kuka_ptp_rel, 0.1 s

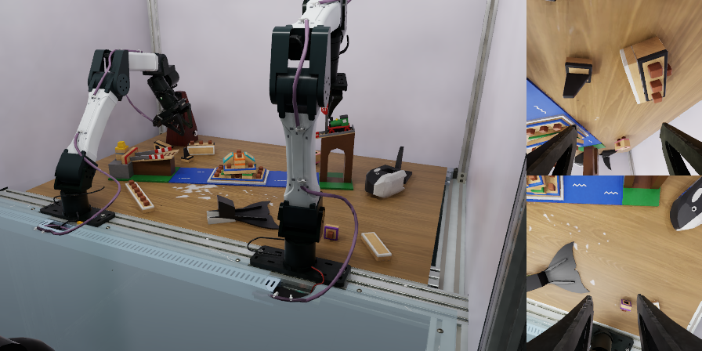R joints 7 78 93 -88 -5 -13, 255 -257 263, 27 12 -95, 35 -93 -2, 35. L joints 8 134 126 -74 27 -94, 491 292 105, 18 -44 -88, 98 19 11, 68. Camera -722 -550 503, 85 38 -37, 41 -91 0

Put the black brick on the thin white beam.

R: GRIP(34.6)
L: PTP_REL {A1 0.42, A2 1.79, A3 1.68, A4 0.39, A5 -0.18, A6 -3.05}
L: GRIP(69.3)
